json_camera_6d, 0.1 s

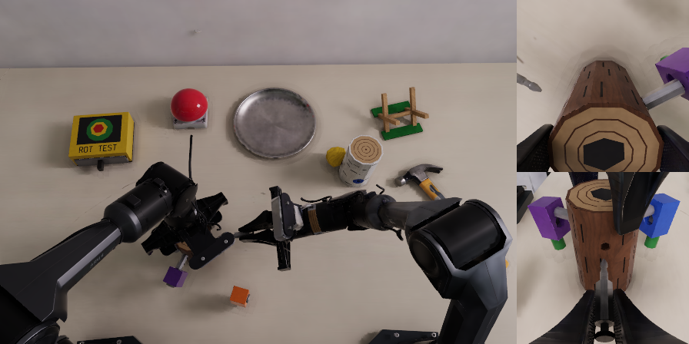R -24 123 810, -91 25 33, -9 -90 43, 11. L -126 121 785, 1 43 90, -82 52 -24, 70. Camera 876, 0 -43 -90
{"right": {"position": [-0.024, 0.123, 0.810], "rotation": [-0.404, -0.365, -0.839, -0.086, -0.898, 0.432], "gripper": 0.011}, "left": {"position": [-0.126, 0.121, 0.785], "rotation": [0.575, 0.736, -0.357, -0.818, 0.523, -0.240], "gripper": 0.070}}

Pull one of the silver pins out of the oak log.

{"right": {"position": [-0.023, 0.123, 0.808], "rotation": [-0.403, -0.358, -0.842, -0.089, -0.901, 0.426], "gripper": 0.003}, "left": {"position": [-0.127, 0.122, 0.786], "rotation": [0.582, 0.731, -0.355, -0.813, 0.526, -0.250], "gripper": 0.050}}
